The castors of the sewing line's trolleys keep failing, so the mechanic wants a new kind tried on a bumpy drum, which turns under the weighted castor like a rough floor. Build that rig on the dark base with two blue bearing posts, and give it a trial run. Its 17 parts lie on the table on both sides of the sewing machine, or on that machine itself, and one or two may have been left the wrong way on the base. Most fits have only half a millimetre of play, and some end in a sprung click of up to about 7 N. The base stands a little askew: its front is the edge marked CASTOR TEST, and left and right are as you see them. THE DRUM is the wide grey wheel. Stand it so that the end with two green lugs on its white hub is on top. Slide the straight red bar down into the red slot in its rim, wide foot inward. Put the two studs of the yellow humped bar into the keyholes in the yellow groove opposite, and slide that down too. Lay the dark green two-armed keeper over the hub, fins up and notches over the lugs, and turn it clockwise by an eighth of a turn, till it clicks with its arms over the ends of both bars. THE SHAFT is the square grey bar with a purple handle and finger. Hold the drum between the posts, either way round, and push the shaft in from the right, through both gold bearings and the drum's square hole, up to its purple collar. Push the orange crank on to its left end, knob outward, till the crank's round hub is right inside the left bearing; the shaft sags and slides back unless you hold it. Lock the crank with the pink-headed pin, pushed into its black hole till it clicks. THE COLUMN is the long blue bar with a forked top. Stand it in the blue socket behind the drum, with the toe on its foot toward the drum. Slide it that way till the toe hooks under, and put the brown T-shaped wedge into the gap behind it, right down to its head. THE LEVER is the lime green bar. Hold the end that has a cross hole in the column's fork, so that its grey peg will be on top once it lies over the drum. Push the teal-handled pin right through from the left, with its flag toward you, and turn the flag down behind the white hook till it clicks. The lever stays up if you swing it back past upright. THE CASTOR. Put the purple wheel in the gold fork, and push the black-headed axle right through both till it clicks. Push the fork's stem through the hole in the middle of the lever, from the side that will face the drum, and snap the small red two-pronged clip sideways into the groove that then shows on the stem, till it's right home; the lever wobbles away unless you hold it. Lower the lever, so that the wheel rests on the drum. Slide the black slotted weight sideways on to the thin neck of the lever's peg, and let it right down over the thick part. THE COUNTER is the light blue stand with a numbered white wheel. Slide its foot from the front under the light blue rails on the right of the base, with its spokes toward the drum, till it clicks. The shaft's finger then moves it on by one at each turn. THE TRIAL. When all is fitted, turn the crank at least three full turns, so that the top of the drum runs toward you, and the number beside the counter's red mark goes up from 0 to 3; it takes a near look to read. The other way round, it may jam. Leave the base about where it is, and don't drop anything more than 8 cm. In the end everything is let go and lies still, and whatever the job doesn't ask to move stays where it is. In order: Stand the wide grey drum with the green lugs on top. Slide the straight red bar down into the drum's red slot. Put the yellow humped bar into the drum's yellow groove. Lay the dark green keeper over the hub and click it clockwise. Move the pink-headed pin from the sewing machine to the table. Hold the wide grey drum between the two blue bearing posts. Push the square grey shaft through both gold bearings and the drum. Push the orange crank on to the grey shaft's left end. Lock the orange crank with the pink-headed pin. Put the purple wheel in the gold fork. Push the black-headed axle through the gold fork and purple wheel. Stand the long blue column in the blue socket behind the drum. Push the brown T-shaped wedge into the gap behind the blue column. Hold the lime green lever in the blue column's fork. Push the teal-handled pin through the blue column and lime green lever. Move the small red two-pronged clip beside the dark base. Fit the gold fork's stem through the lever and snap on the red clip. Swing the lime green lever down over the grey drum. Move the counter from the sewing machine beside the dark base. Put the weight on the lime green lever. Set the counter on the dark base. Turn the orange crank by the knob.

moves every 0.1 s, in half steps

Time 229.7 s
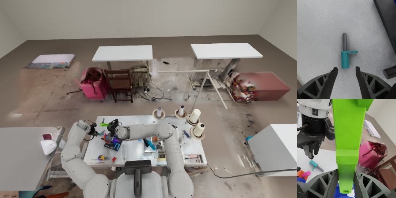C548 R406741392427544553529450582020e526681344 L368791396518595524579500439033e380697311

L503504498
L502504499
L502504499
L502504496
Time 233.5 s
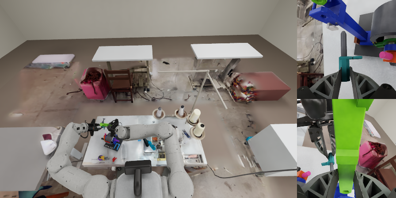C548 R406741392427544553529450582020e526682344 L388764400552573544491556418015e371692298

L524450542536536505490
L522472531522520505490
L522486524510508501490
L514494510
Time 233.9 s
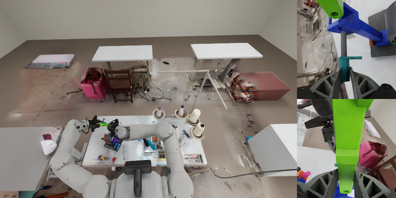C548 R406741392427544553529450582020e526682344 L393757407558566547476569432015e373693302

L505498504e500510500
Le500510496
L499504498
L496504498
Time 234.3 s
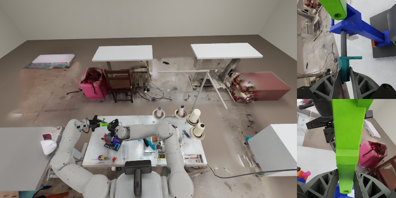C548 R406741392427544553529450582020e526682344 L393757407558566547476570432015e373694302

L497502499
hold
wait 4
L503500498
L508500497501502502490
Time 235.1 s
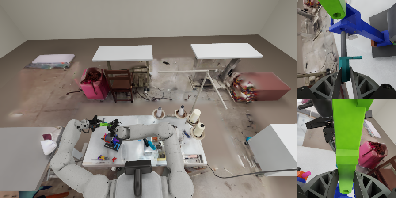C548 R406741392427544553529450582020e526682344 L393757407558566547477569432015e373694302

L510500496
L508500497
L508498497
L506498499
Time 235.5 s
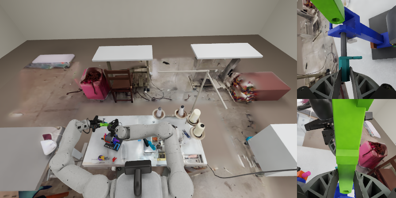C548 R406741392427544553529450582020e526682344 L395757406558566547476569432015e373694301

L504498500
hold
hold
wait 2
R503502501500502500490
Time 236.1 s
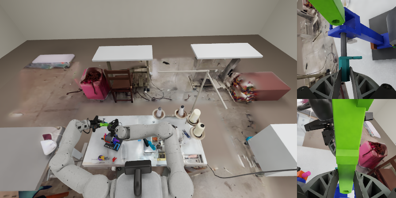C548 R406741392427544553529450581020e527682344 L395757406558566547475569432015e373694301

R507504500499504503490
R504504500
R500502496
R498500497
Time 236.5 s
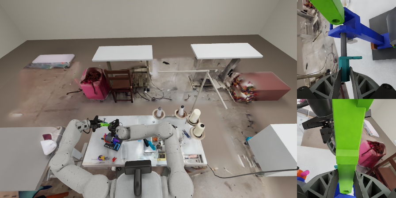C548 R407742392428543554531450581020e527682344 L395757406558566547475569432015e373694300

R498500497
R498500497
R498500497
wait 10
R498502501
R498504501
R500504504
R503506508
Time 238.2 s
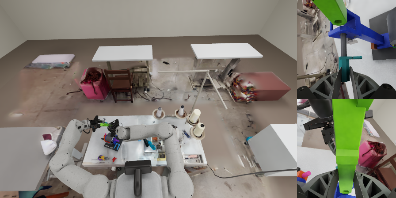C548 R407742392427543554531451581020e527683344 L395757406558566547475569432015e373694300

R504508507
R504510507
R504510507
R503506505
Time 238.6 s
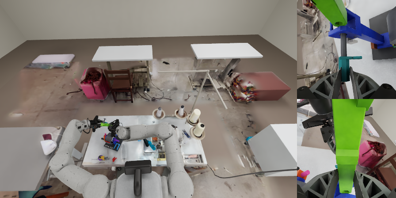C548 R407743393428543554531451581020e527683344 L395757406558566547475569432015e373694300

R502504503
R502504503
R502504503
hold
hold
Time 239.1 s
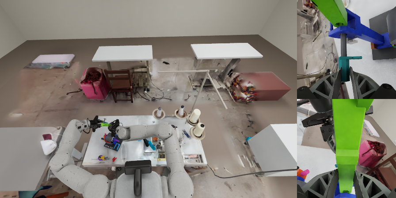C548 R407744393428543554531451581020e527684344 L395757406558566547475570432015e373694300

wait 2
R501504502
R502508503
R504512507
R503516508
R503514508
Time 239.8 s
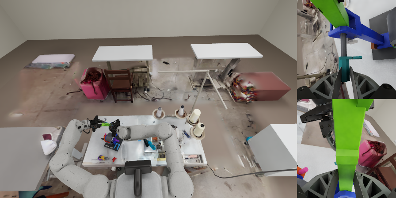C548 R408746394428543554531451581020e526685344 L395757406558566547475570432015e373694300

R501512506
R502506503
hold
hold
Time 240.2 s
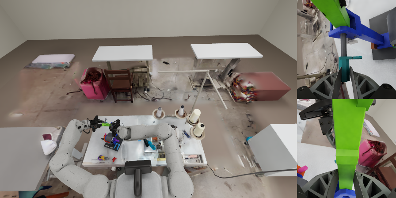C548 R408747395428543554531451581020e526686344 L395757406558566547475570432015e373694300

hold
R501500502 L502500499
R499498503 L503502498502498503490
R498498501 L503502498503496505490
R500496500 L502500496500496504490
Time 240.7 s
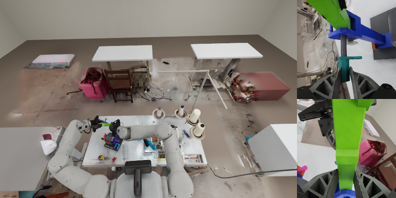C548 R408747395428543554531451581020e526686344 L396757406556567549475570433015e372693299

R499498498 L502502496
R498500497 L505502497
R499500498 L502502496
R500502500 L502502496
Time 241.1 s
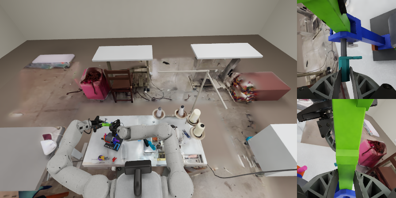C548 R408747395428543554531451581020e526686344 L397757406556567549475570433015e371693298

R500500500 L505502497
R498498501 L507502496
L511502495
R499498498 L510502496
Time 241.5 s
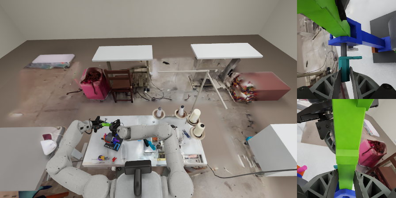C548 R408747395428543554531451581020e526686344 L399757405556567549475569433015e371693297

hold
hold
hold
hold
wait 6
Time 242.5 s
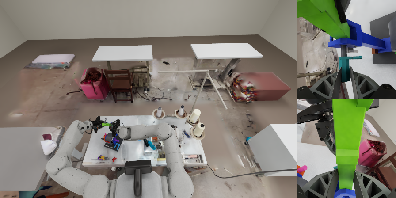C548 R408747395428543554531451581020e526686344 L399757405556567549475570433015e371693297

R499500498500500500514 L500502500
L503500498
L508500495
R502502503502500499492 L510500494
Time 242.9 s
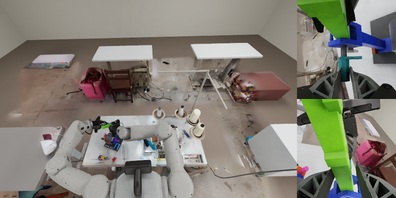C548 R407747394427543554531451581031e526685344 L400757405555567549476570432015e371693296

R502502503502500499491 L511500495
R502502503502500499494 L511500495
R502502503 L511502495
L511502495
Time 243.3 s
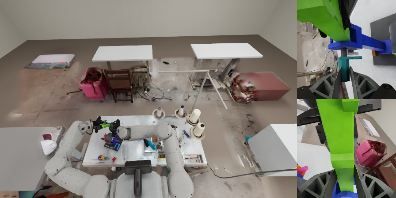C548 R408747395428543554531450581024e526685344 L401757404555567550475570432015e370693295

L513502494
L513502494
L515502493
L513502494
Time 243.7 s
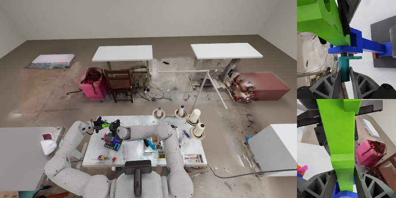C548 R408747395428543554531450581024e526685344 L402757404555567550476570432015e370692295

L508502495
L510502496
L510502496
L510502496
L510502496
L510502496
L508500497
L507500496
L507502496
L508502497
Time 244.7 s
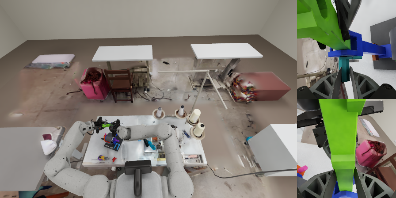C548 R408747395428543554531450581024e526685344 L404757403555567549475570433015e370692294

hold
hold
hold
L497500499506500499490
L500500500512500497490
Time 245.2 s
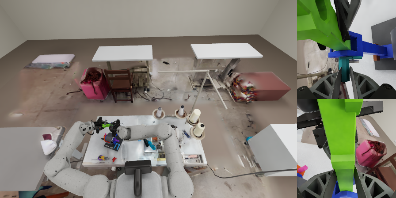C548 R408747395428543554531450581024e526685344 L404757403556566550475571434015e370693294

L502500499522502491490
L503498498532504487490
L502500496537502484490
L501500497540500484490
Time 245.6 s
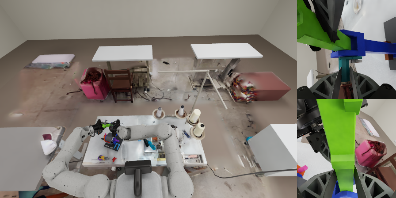C548 R408747395428543554531450581024e526685344 L404756404562546564481587455015e369695290

L501500497540500484490
L502500499540502484490
L502500499540502484490
L502500499540500484490
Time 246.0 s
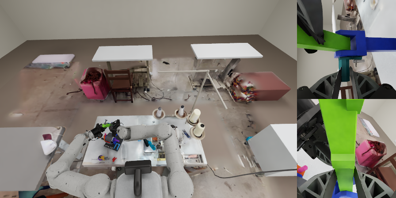C548 R408747395428543554531450581024e526685344 L404756404566519573491598483015e370701290

L502500499538500486490
L503500501536502487490
L503502501526502489490e521546518
L504502502516500492490e515536509
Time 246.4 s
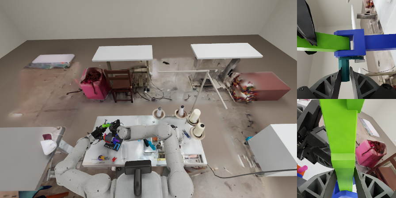C548 R408747395428543554531450581024e526685344 L404755404567497574499600505015e373708294

L503502501507500496490
hold
hold
hold
hold
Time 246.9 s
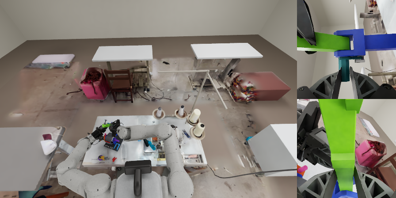C548 R408747395428543554531450581024e526685344 L404755404567494574501600507015e374710295

hold
L503500501501500502514
L502500499500500500514
L502498499500500500511
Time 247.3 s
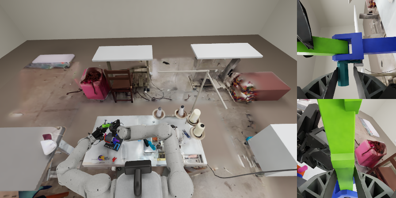C548 R408747395428543554531450581024e526685344 L405756403567495574500600507026e374710295

L496496500
L494496501
L497496502
L497496502
R501498502492500503500 L487498491
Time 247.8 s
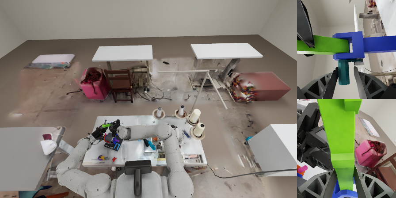C548 R408748395427544553530451582024e526686344 L404755403567495574500600507027e373710294

R500498504484500505500 L481500481
R504492514470502512500 L476504454497502511500
R506492517458502517500 L475502430496504519500
R510490524453502520500 L493492405492508547505
